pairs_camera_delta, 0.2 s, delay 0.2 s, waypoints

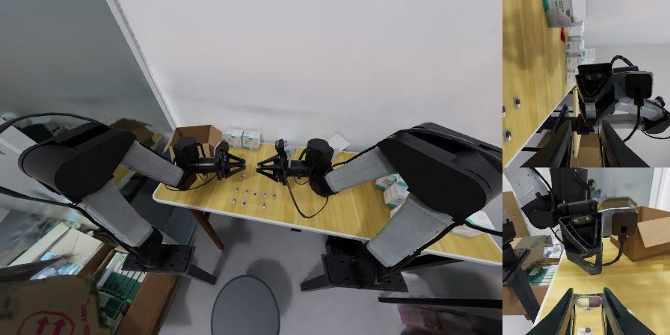R 33 0 532, -98 -3 18, 15 -69 71, 25. L -34 -11 548, 100 -3 7, 3 -66 -75, 26. Camera 553, -4 -65 -76

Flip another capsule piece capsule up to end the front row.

R: position x=+36 y=+45 z=+5 rotation rx=-7.4 ry=+27.7 rz=-4.8 grip=-6 | L: position x=-14 y=+1 z=+45 rotation rx=+14.2 ry=-28.4 rz=+11.4 grip=+1
